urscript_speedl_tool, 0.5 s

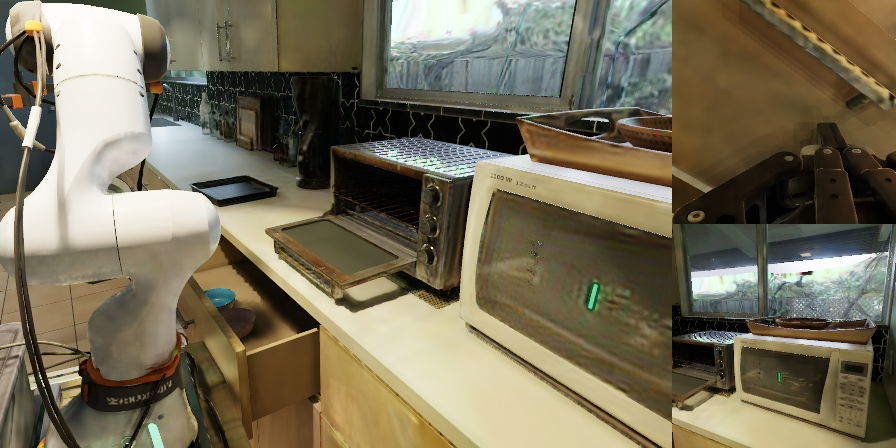R -443 526 1035, 53 77 35, -82 37 43, 1. Camera 685, 0 34 94, 100 0 0

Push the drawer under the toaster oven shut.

speedl(in_tool([-0.050, -0.086, 0.096, 0.10, -0.08, -0.43]), a=5)
rq_move(251)
